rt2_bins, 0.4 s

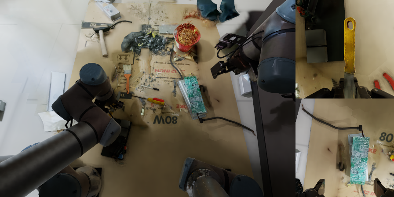R 420 -287 276, 15 2 -99, -17 98 -1, 87. L 351 194 75, 0 0 -100, 30 95 0, 18. Camera 100 14 779, 39 1 -92, 1 -100 0

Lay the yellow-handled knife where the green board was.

0 128 128 128 128 128 128 0 144 107 128 128 128 178 254
